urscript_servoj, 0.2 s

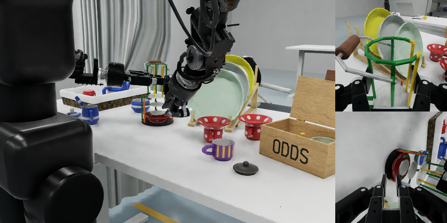R joints 49 -19 -2 60 -38 16 5, 372 -49 68, 30 69 -67, 23 63 75, 20. L joints -39 19 1 -67 -55 -38 -23, 429 32 138, 76 -63 -14, -64 -77 0, 60. Camera -315 -654 304, 73 64 -26, 66 -75 0
servoj([0.8604, -0.3284, -0.0322, 1.0525, -0.6576, 0.2784, 0.0947]) # right
rq_move(196) # right
servoj([-0.6720, 0.3280, 0.0171, -1.1723, -0.9640, -0.6556, -0.4008]) # left
rq_move(80) # left

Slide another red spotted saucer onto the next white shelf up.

servoj([0.8225, -0.5564, -0.0410, 1.3023, -0.6709, 0.2217, 0.1006]) # right
rq_move(192) # right
rq_move(200) # left
